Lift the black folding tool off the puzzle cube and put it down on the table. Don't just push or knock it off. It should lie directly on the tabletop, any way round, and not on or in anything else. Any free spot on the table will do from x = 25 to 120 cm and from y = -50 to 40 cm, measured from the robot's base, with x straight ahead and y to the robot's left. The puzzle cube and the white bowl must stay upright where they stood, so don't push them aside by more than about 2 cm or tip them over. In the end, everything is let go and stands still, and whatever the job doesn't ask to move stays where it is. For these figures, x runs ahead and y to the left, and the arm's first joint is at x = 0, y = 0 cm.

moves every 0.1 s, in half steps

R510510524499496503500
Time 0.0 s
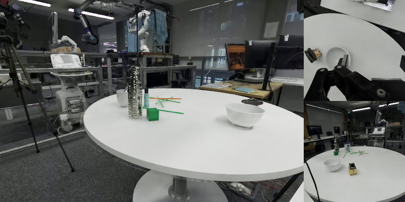C515 R594472354531595509441526424088e675409287

R521518548497494503500
R538534589496486508500
R553548624495482510500
R561560642495478510500
R566566645495478510500
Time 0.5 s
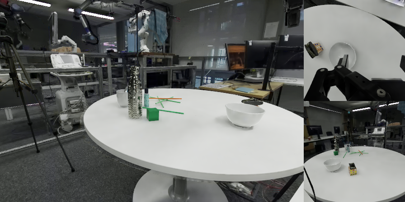C515 R600477368526596508445522419088e675408289

R564568644495476510500
R563568642495476512500
R561570640495474512500
R561572640495474510500
R560576638495476510500
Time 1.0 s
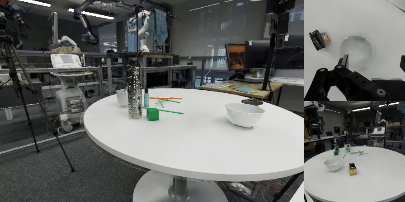C515 R612491397517598506457513411088e671404298

R560578638495476510500
R560582638495476510500
R560586638494476508500
R559588641494476508500
R557590642494476506500
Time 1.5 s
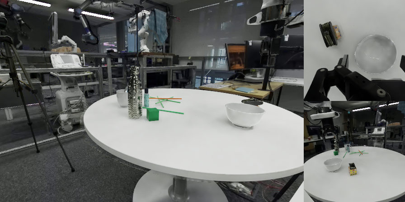C515 R622505417508600504467506406088e665399312

R554598640494476508500
R549604636494476508500
R541602623495478510500
R535600611494480508500
R526582590496484508500
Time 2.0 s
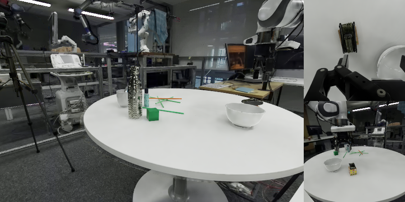C515 R632525439502600500481500402088e651400338

R519566574497486505500
R512538553501490504500
R507516536503494503500
R503502524
R501494516
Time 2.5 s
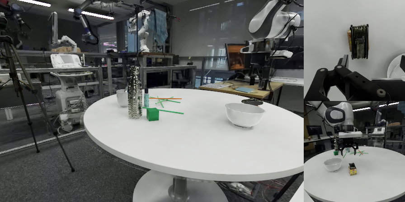C515 R634532445502600498486498401088e644403348

R502492514
R502494512
R503496510
R502498506
hold
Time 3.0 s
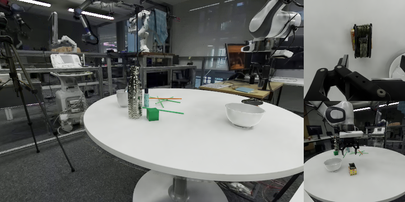C515 R634532447500600500486500401088e644403348

hold
hold
hold
R504524505
R509550514
R511574515
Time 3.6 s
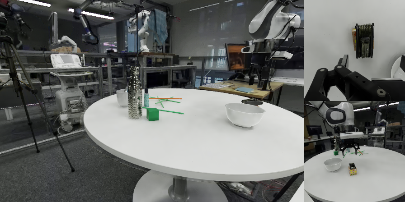C515 R634534448499600500486500401088e643403350

R510586513497498499500
R508582512
R501558510
R497544509
R494536508
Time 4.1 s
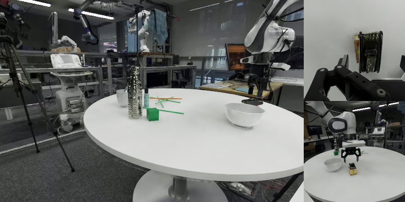C515 R636546449500600499487499401088e638408358

R494532506
R495530506
R495528504
R495526504
R495524504
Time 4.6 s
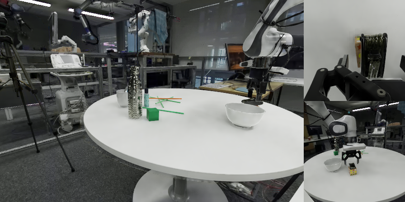C515 R637551450500600499487499401088e637410361

R493524504
R493522504
R492516502
R494510502
R494506502
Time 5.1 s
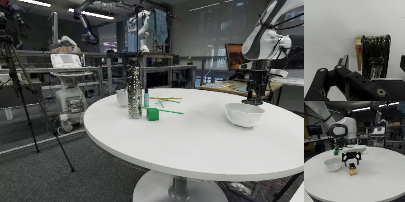C515 R637554450500600499487499401088e636411363

R492504502
R492504502
R494504502
R496504501
hold
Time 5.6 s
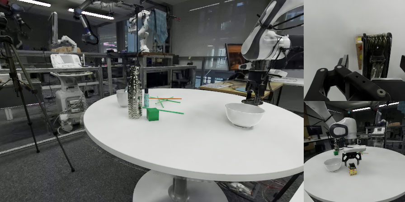C515 R636554450500600499487499401088e636411363

hold
hold
hold
hold
R499498498500498500460
R499498498500498500460
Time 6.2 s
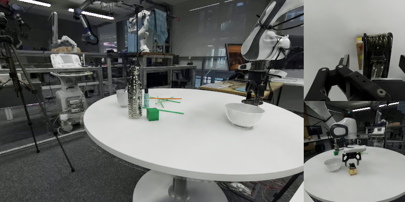C515 R636554450500600499487499401081e636411363

R499498498500498500460
R499498498500500500460
R499498498500500500460
R499498498500500500460
R499498498500500500460
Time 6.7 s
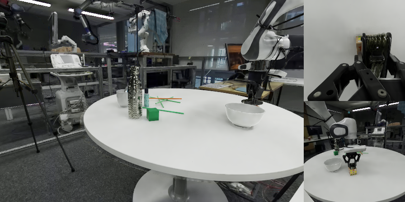C515 R636554450500600499488499401043e636411363

R501498497500500500460
R501498497500500500460
R501498497500500500460
R501498497
R501498497
R501498497
R501498497
R507474489
R513450481
R529440459
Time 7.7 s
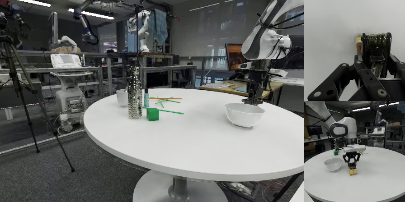C515 R636552450500600500488500401042e637410362

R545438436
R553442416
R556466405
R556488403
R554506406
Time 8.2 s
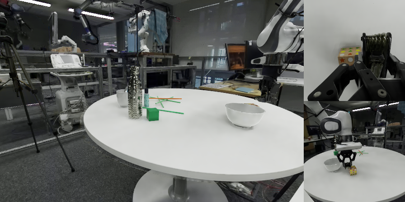C515 R646547438499600499488499401039e644404352

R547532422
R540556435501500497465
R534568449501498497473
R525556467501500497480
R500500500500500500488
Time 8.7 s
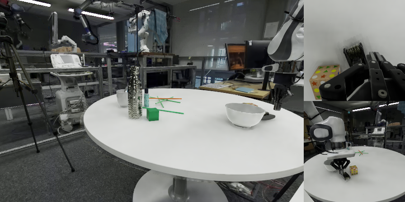C515 R652555427500600499488499401002e646404351

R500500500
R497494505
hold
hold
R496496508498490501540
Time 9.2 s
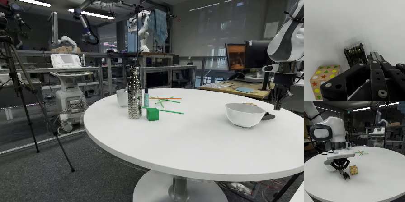C515 R652555427500600500488500401002e646404351

R492494515498478501540
R488496529498464501540
R487500538497456499540
R487514540496454499538
R490528537495456497529
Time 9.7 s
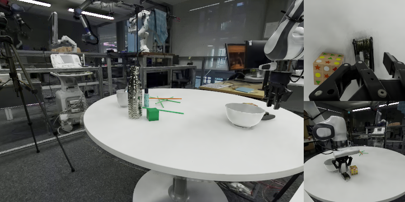C515 R650553432499600502509502400038e645404352

R496544526493470498521
R500554519493484498512
R502552514496492499500
R502548514
R502542514
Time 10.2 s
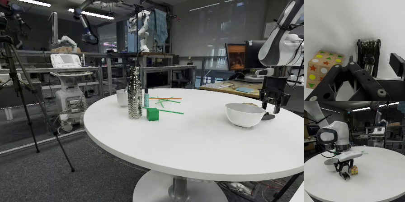C515 R649560433500600499522499402059e642408359

R502536514
R502532512
R502532512
R502532512
R502530512
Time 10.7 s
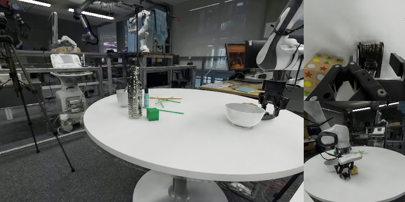C515 R649564434500600499522499403059e641410363

R502526512
R502520512
R502514512
R501512510
R501510510
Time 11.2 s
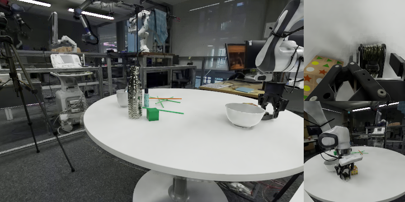C515 R649566434500600499522499403059e641411365

R500510508
R502508506
R501504504
hold
hold
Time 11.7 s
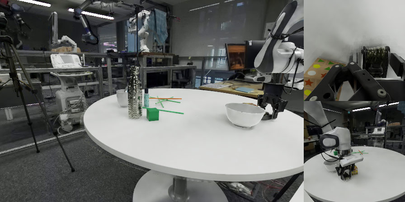C515 R649568435500600499522499403059e640412366

hold
hold
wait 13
R499498498500500500460
R499500496500500500460
R501500496500500500460
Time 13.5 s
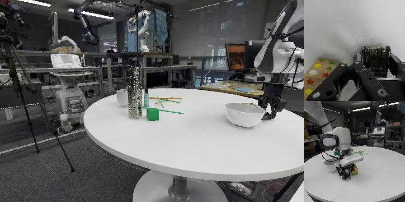C515 R649567436500600499522499403046e640412366

R501500496500502500460
R499500496500500500460
R499500498500500500460
R499500498500500500460
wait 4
R500486500
R502470499
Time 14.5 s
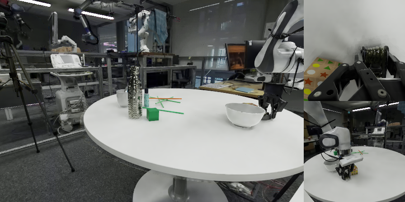C515 R649567435500600499522499403042e641411365

R510448493
R521428485
R536432468
R546442454
R541480451
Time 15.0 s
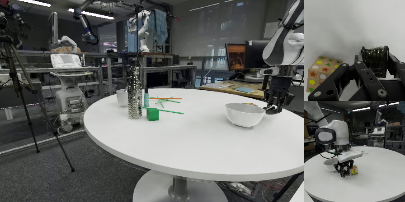C515 R653559433499600501523501403042e644407358

R533510458495502497490
R526530469
R521526487
R516528499
R511530507
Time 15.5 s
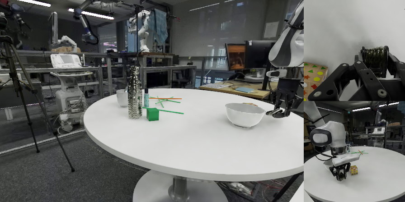C515 R657561426500600499522499402042e646406357

R507532510
R505534511
R508532512
R509532514
R509530514
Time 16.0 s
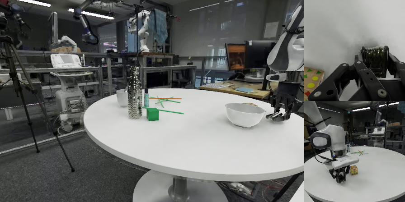C515 R657565425500600499522499402042e645408360

R507526517
R505520517
R506516519
R504512520
R504510520
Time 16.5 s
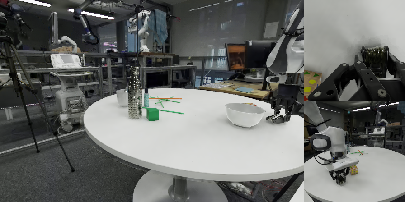C515 R657567425500600499522499402042e645409362

R506510519
R506510519
R505510517
R504508511
R502506506
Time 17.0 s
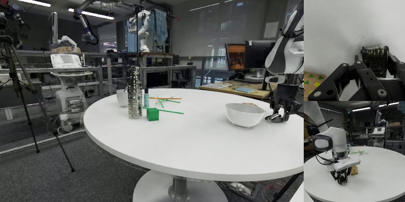C515 R658567427500600499522499403042e645410363

R500504500
R499504496
R501504496
R501504496
R501502496498500501540
R501498496498500501540
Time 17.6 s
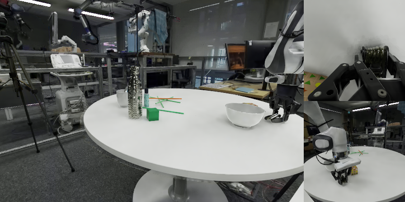C515 R658567428500600500522499403046e644410364

R501496496498500501540
R499490498498500501538
R498476501500500500530
R497466499500500500521
R499428496500500500513
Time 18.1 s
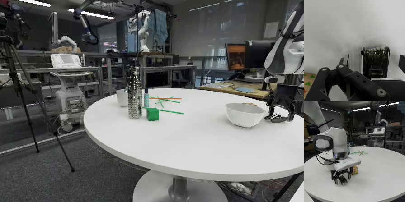C515 R659567428501600500523499403086e645409362

R498392494
R495362491
R491344486
R491380478497506505500
R494420473497506503500
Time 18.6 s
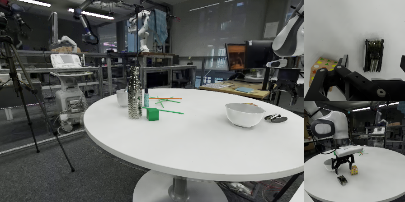C515 R659548431500600501524500403088e650403349

R495460470
R497482470
R497490471
R498490473
R498486480
